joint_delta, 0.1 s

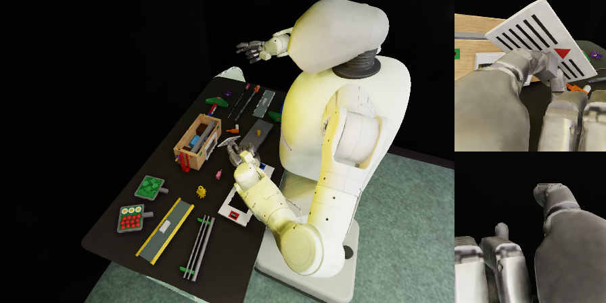R joints 114 -92 -37 105 16 -34 -3, 501 -461 269, 92 38 -5, -20 59 78, 48, tips -36 -68 203, -33 -124 202, -15 -76 100, 4 -80 92, 22 -87 79. L joints 11 -58 43 114 61 -12 -21, 356 61 138, 80 -54 27, -36 -78 -52, 12, tips -29 94 190, -30 113 190, -12 79 98, 5 80 91, 24 86 80. Camera 148 690 863, 22 -61 -76, -94 -34 0

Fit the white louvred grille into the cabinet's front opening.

R500500500500500500500499t500500500i500500500l500500500 L484495511502574486500488t500500500r500500500
